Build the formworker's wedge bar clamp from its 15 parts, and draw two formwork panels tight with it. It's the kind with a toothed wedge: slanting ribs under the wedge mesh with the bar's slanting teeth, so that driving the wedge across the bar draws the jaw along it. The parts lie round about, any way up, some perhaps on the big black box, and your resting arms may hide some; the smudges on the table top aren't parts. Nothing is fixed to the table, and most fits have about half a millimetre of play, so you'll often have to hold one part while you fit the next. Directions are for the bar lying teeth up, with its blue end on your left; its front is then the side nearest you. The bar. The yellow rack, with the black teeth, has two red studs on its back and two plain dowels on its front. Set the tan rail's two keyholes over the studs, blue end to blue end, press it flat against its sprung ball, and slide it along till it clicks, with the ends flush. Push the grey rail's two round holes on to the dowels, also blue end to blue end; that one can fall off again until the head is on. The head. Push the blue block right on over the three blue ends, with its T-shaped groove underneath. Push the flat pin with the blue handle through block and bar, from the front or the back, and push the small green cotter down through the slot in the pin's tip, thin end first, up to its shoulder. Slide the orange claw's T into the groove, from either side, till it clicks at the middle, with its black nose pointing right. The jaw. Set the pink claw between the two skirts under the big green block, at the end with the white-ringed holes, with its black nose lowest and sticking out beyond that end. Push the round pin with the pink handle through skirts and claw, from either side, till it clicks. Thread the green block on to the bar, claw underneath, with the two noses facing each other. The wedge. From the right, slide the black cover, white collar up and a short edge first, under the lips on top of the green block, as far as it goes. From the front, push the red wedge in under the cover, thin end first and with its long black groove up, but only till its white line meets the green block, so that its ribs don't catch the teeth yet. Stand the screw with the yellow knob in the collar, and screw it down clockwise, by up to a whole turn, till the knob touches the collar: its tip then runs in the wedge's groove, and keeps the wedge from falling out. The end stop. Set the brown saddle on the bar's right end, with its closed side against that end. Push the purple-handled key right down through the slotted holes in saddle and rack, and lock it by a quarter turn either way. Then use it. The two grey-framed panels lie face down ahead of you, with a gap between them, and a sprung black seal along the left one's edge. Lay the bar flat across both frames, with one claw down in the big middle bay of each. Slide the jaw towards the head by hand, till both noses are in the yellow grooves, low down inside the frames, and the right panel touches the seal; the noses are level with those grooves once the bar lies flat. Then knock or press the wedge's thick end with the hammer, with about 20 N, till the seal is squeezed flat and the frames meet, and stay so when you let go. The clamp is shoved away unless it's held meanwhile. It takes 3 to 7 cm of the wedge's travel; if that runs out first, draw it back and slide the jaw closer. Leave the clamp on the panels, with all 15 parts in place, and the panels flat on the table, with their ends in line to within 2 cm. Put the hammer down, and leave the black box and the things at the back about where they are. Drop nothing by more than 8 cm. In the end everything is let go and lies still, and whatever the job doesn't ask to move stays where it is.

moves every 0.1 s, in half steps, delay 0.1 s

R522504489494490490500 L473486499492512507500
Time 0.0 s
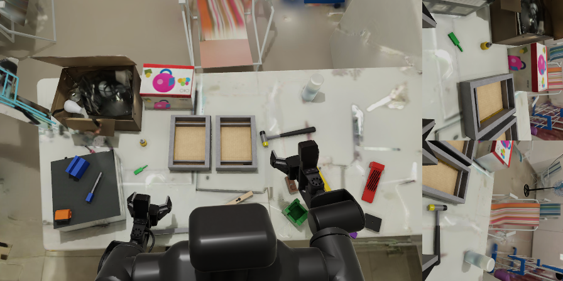C571 R558758335483554582598500520107e580755220 L445795305508559581599504488107e429731181

R545508476490480481500 L447474496485524515500
R539500487495488484500 L455474503493516512500
R539506483493486483500 L456476501492516511500
R546508475491478479500e601446486 L448474495483524514500
R541506484495488484500e575456488 L455474503493516512500
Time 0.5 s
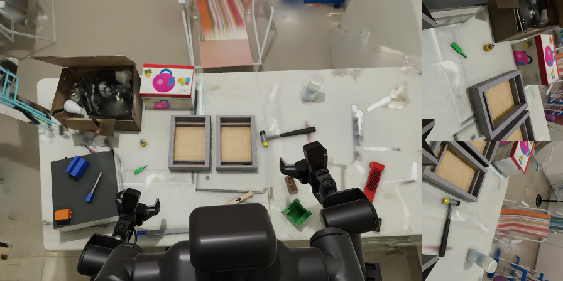C571 R565759330478562575593490535107e594750220 L435791304515568572595510470107e418727184

R544508483493488483500 L456476501493516512500
R547510473488478480500 L446476495485524515500
R561512472487476474500 L429468500485528519500
R562514470487478474500 L429472500483528518500e424446536
R560514469487476474500e571394475 L428478498482528520500e429444539
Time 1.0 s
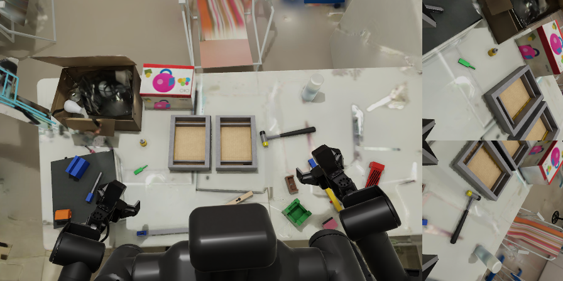C571 R577761324477572566582478553107e614733216 L422784303520578559584517449107e403719190

R560514469487476474500e562392474 L428482498484528521500
R562514465488476473500 L428486498482526520500
R560514464487476474500 L428488498483528518500
R559516464486476476500 L428488498483528518500
R558516468487476474500 L428492495482526520500
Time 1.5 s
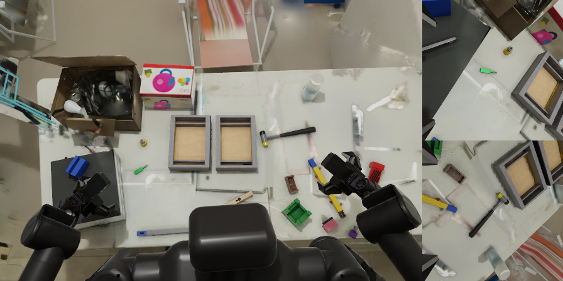C571 R592763317481582553562468572107e626709210 L405780302520589540565519426107e388706199

R558516465487476474500 L431492497483528518500
R557514467486476476500 L431494497483528518500
R559514466486478476500 L428494498483526518500
R558512468487478477500 L431492497482526517500
R534508480492486486500 L457496499490516510500
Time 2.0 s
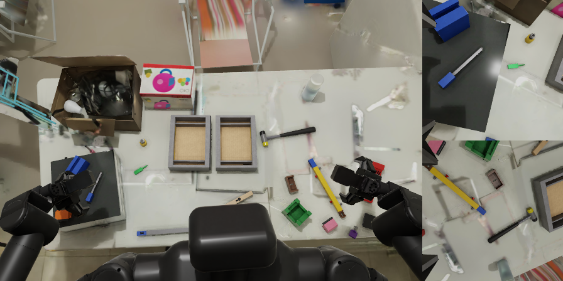C571 R606766309489591540536466587107e628695207 L388778301513597521540514410107e382697208

R532508483493490487500 L463496501493514510500
R533506481492484485500 L459496496490516510500
R534508480492486486500 L460494499490516510500
R523504487495492493500 L475498500494510506500
R519504490497494494500 L490500501
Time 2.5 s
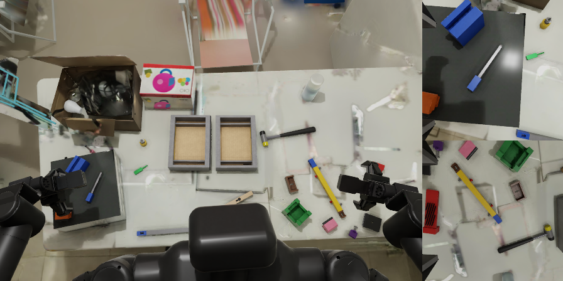C571 R614768305496594533521468592107e629690206 L378777300507599511526509404107e379694212

R520504488496492491500
R520504488495494493500
R516502491497496494500
R515502494498496495500
R511502492497494496500
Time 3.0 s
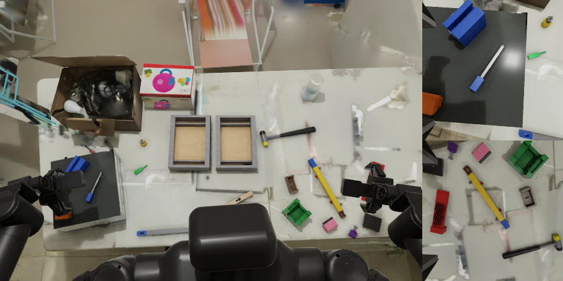C571 R618769303500595531514470594107e628687205 L378777300506599510525509404107e379694213

R514502492497494494500
R515502492497496494500
R507502495
hold
hold
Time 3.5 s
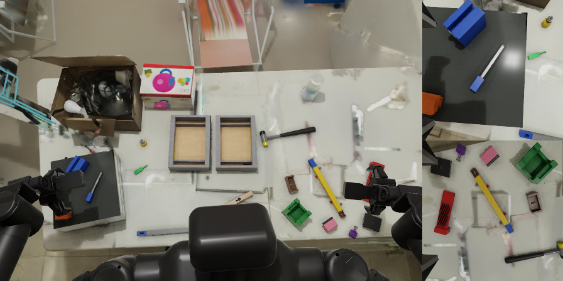C571 R620769302502596529509471595107e628686205 L378777300506599511525509404107e379694213

hold
R494524506499514506460
R487548511498528512460
R478558515499530515460
R480556516499530515460
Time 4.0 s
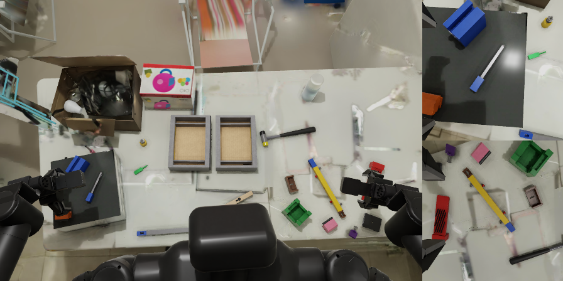C571 R619776303501596528524473593072e630689209 L378777300506599511525509404107e379694213

R480556516499532515469
R482556517498532512481
R482556517497532514494
R481556519497532514500
R484556521498532512500
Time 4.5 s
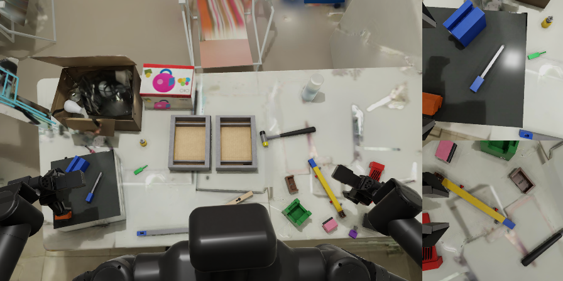C571 R614791306496596526555480582035e633699220 L378777300506599511525509404107e379694213

R481554522498532512500
R484554521498532512500
R483552523498532512500
R485550519498530512500
R486542517499524511500
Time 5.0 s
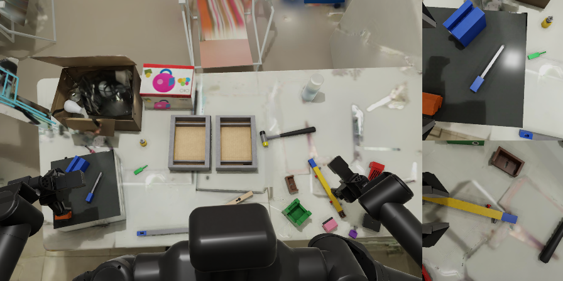C571 R611804309493597525576489564035e632709228 L378777300506599511525509404107e379694213

R490534515498520508500
R492518511499512506500
R493514510500510504500e486530501
R495516509498510504500
R492518507497510505500
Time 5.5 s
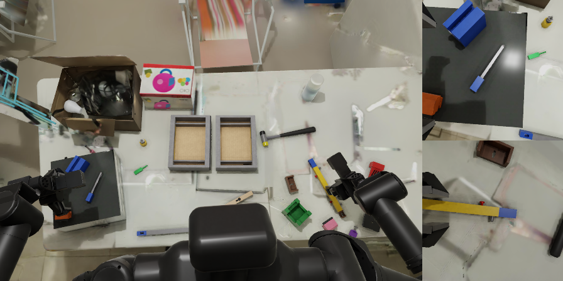C571 R609812312491597524586495551035e628719230 L378777300506599511525509404107e379694213

R493512508500508504500
R495512504501508503500
R495512504499508502500
R495512504498508504500
R494512506500506504500
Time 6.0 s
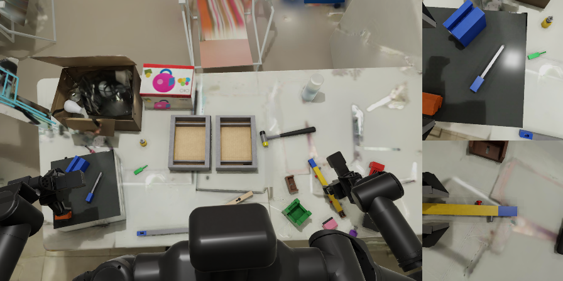C571 R607816313489597524590499544035e626725231 L378777300506599511525509404107e379694213

R498508504
hold
hold
hold
R493528510
R490550515
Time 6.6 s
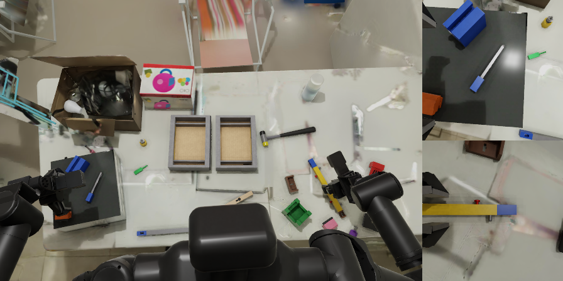C571 R607818314489596524591500542035e624726231 L377777300506599511525509404107e379694213

R491540509
R495514504500502500465
R498502504500502500465
R499500502500500500478
R499500502500500500483
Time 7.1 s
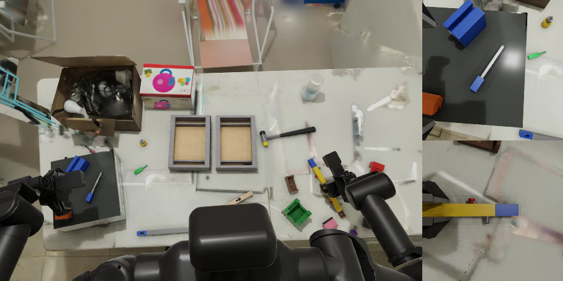C571 R606824315489596524591501541018e622730234 L377777300506599511525509404107e379694213

R500500500500500500483
R502500501500500500483
R502454501
R500410500
R505432507
R505478503
R502500496
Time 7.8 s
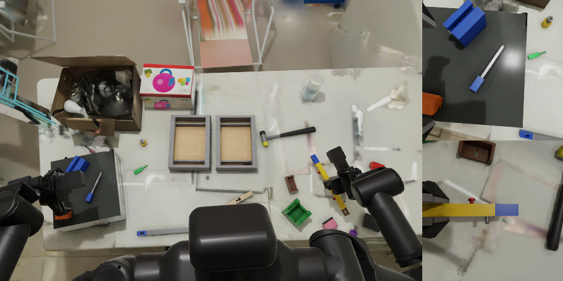C571 R605813316488596524591501541018e625726233 L377777300506599511525509404107e379694213

hold
hold
hold
R487472500502496505490 L525502500499498490460
R473446499504494514490 L549502502497496480460
R472434501503494515490 L561504501497496476460
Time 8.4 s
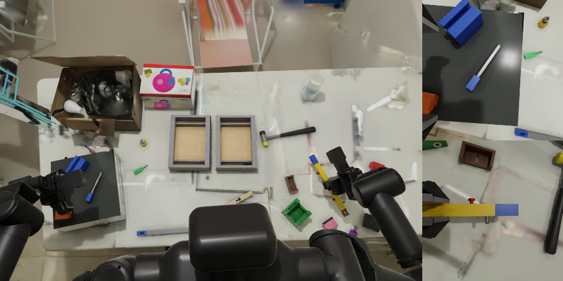C571 R604811315486596524591503542018e625726232 L379777300509599510526508404100e379694213

R485458499501496510490 L540502501499498486460
R484456500502496508490 L538502500499496486465
R473444495501494514490 L554502502498496478477
R469434499505492516490 L561504501499496477491
R485458499502496508490 L540502501499498486500
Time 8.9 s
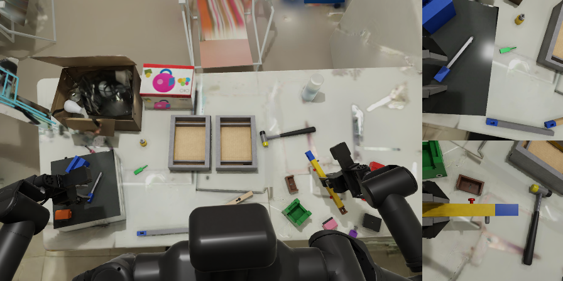C571 R596795315471592525587515547018e627721229 L393778301528596509531500405033e379696214

R479460497501496510490 L543502501497498485500
R465448497503494515490e510480494 L558504502498496478500
R462442500505492516490e510478494 L564504500497496476500
R458452498504492518490 L566504500496496473500
R445458497503492520490 L570504502496496473500
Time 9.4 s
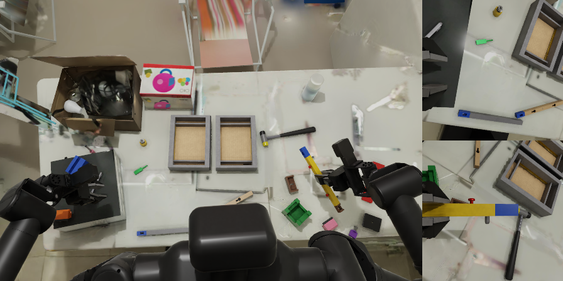C571 R588783314458587525581525553018e629718227 L407779301545589509533492406033e379697216

R447468496504492518490 L559504500496496477500
R444476499504492518490 L558504502496498477500
R433484498505492521490 L563504502495498475500
R428486498505492521490 L562504499495496477500
R428492495503492520490 L557504499495496477500
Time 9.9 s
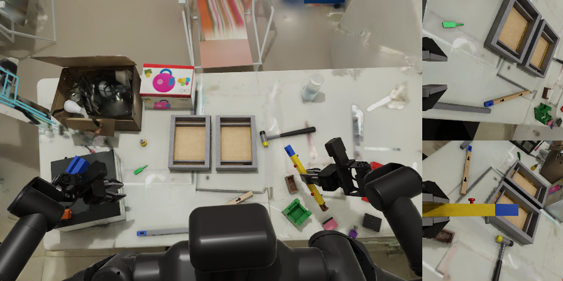C571 R572776313441577524572536559018e628720227 L424779302564577508534482408033e378699221

R427496497503492520490 L559504500495498477500
R425498496504492523490 L559506500494498478500
R451498498503494515490 L538504498496500486500
R452500497501494514490 L536504497494500485500
R437498498502492517490 L552502501494498478500
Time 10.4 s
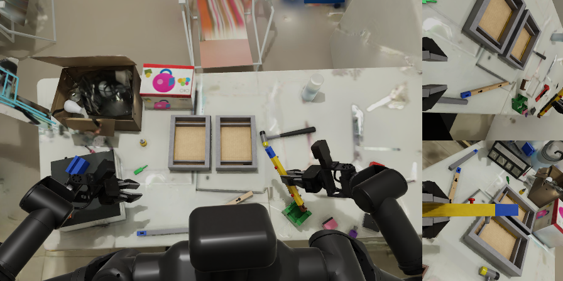C571 R556775313428566522561546565018e625725228 L437780302576564507531472409033e376699228

R424500493503492520490 L558504498495498477500
R451498498504494514490 L536506497496500486500
R450498496501494514490 L536506497493500487500
R437498498502494517490 L550502500493498480500
R423498495502492522490 L557508495492500477500
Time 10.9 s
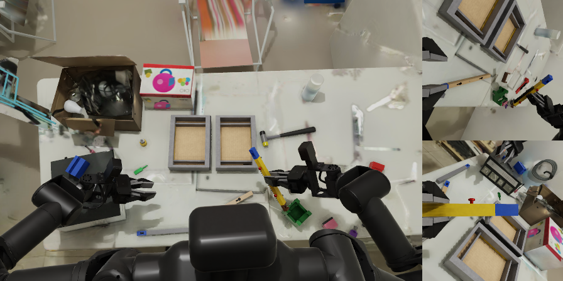C571 R541775312419555518551552569018e621731230 L450779303586550506527464411033e375696240

R449498497503494515490 L534512491493502487500
R449498497503494515490 L536512488492502486500
R436498497503492520490 L552506496491500479500
R426496494503490524490 L561510492491502479500
R429496496503490524490 L565510494490502476500
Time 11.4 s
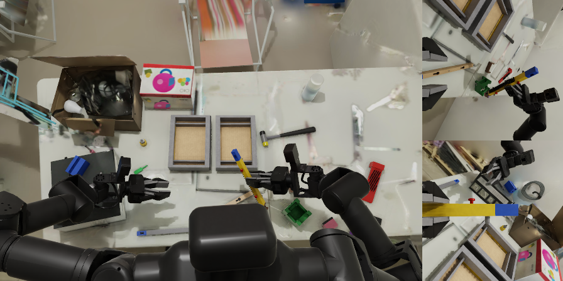C571 R525775311410540514537557574018e615738232 L462780304594534504520455413033e379695261

R429498496504490527490 L569508494489502474500
R441498495504492523490 L558508493492502477500
R446498495502492522490 L558508493492502477500
R447496496503490524490 L563506498491502475500
R452498497504490523490 L559506496492502477500
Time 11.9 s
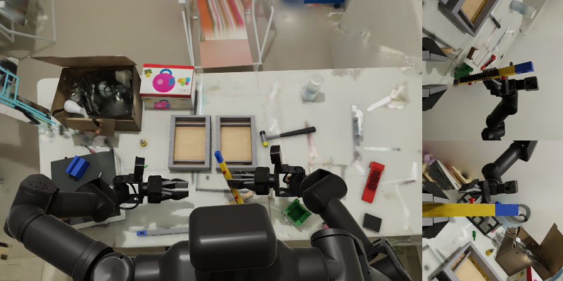C571 R510774310402520507518560578018e607746235 L478781304599512501508445417033e387705275

R464500499502494517490 L548506496494500485500
R472498501501496514490 L538504498497500494500
R478498499502496513490 L532502499498500495500
R480498498501496510490 L527500501
R485498499501496507490 L521500500497500496500
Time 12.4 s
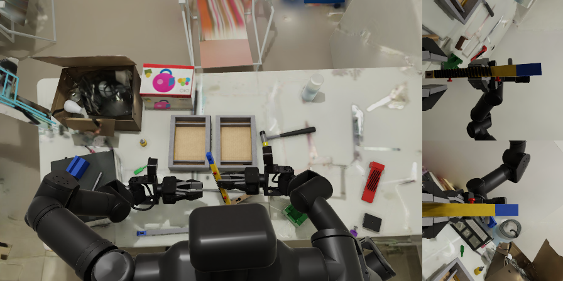C571 R502774309400506502505560580018e600750237 L489782303600502500502442418033e394714280

R488498500502498505490 L515498501
R488498500502498505490 L513500500
R489498499 L513500500499500497500
R491498500502498505490 L513500500
R491496500502498505490 L512500500
